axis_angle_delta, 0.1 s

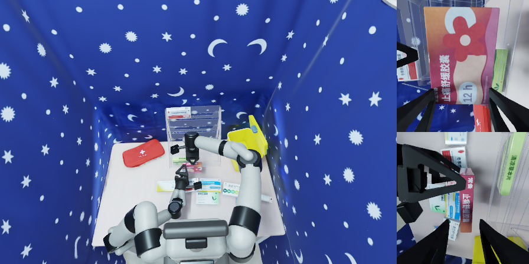R 425 0 213, -21 0 -98, 98 0 -21, 41. L 402 46 141, 96 -21 -19, -20 -2 -98, 66. Camera -122 0 1321, 55 -3 -84, -5 -100 0

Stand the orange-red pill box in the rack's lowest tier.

right position: 0.1 0.2 -0.9; rotation: -0.26 -0.80 0.54 0.4; gripper: 4.3
left position: 0.0 0.0 0.0; rotation: -0.53 0.07 -0.84 0.5; gripper: 6.1
